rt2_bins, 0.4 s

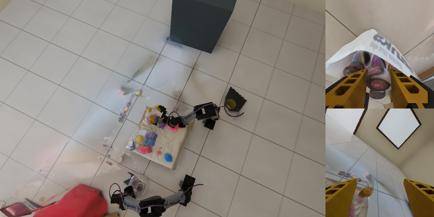R 455 -111 164, 99 -12 4, -11 -77 62, 92. L 385 506 -78, 0 0 -100, 68 -73 0, 39. Camera 292 104 1285, 10 -24 -97, -92 -40 1

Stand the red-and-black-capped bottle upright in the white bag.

0 128 128 128 128 128 128 0 132 130 126 130 124 128 255
